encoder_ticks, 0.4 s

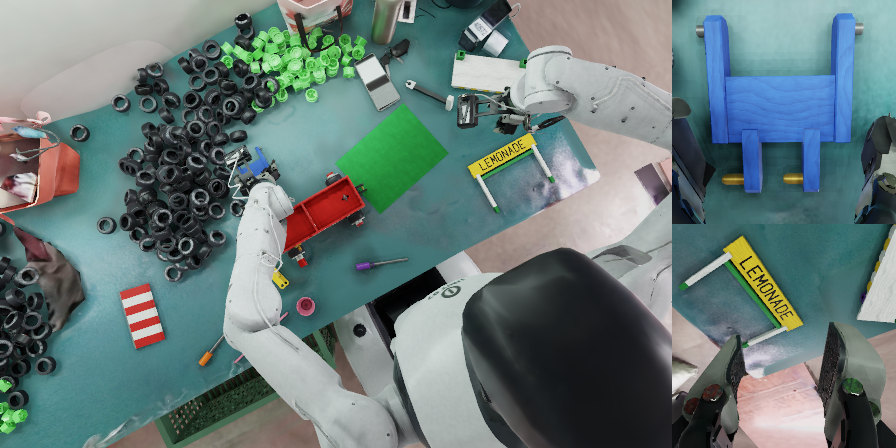R joints 34 -21 -33 -108 -1 -22 79, 371 -340 259, 1 1 -100, 87 -50 0, 50. L joints 13 -69 33 -52 -35 22 -6, 583 238 13, 57 2 -82, 3 -100 0, 102. Camera 296 130 1265, 4 -2 -100, -48 -88 0
2436,1807,1672,820,2041,1796,2947,50,2197,1263,2420,1456,1649,2304,1983,102

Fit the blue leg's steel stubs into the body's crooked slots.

2436,1807,1672,820,2041,1796,2947,50,2198,1260,2420,1461,1649,2302,1981,99
